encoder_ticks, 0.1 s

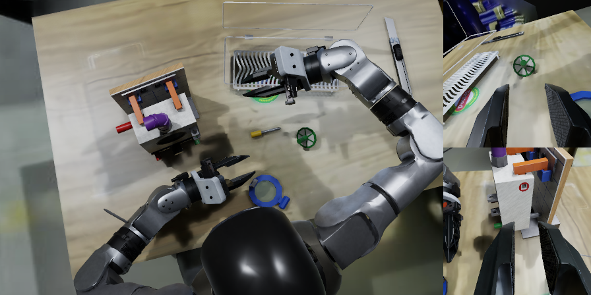R joints -35 -83 26 -1 69 9 59, 287 -131 184, 28 89 -35, 95 -30 -1, 18. L joints -42 47 -70 -12 -26 -19 -23, 170 -76 87, -5 -99 -13, -95 9 -31, 29. Camera 100 19 931, 15 -8 -99, -46 -89 0
1651,1106,2339,2034,2828,2154,2719,18,1566,2585,1253,1916,1752,1836,1787,29

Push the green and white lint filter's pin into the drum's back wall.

1651,1106,2339,2034,2828,2154,2719,18,1579,2540,1265,1902,1734,1916,1807,28
